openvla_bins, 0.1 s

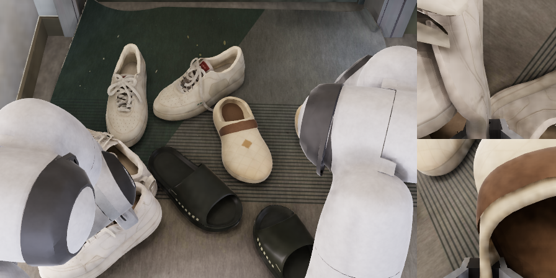R 349 44 1234, -32 54 78, 58 -54 61, 6. L -201 124 1138, 16 42 89, -53 -72 44, 5. Camera 1133, 0 -57 -82

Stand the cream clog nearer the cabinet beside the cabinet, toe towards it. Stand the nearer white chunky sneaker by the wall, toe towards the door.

127 128 126 127 133 136 0 128 127 126 128 133 135 0
